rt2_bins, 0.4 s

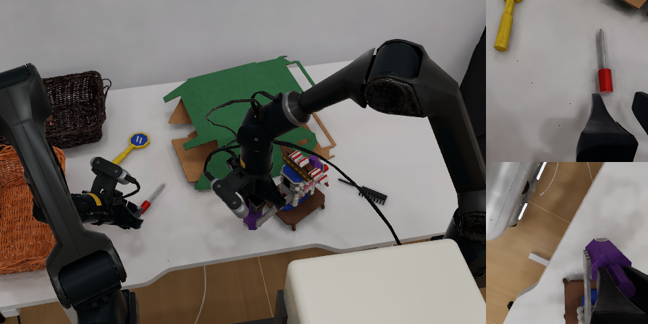R 198 19 118, -1 1 -100, 85 52 0, 17. L 286 272 49, 49 -43 -76, -66 -75 0, 35. Camera -399 157 989, 63 -12 -77, -19 -98 0

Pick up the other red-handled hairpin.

0 128 128 128 128 128 128 255 134 122 119 127 129 128 163
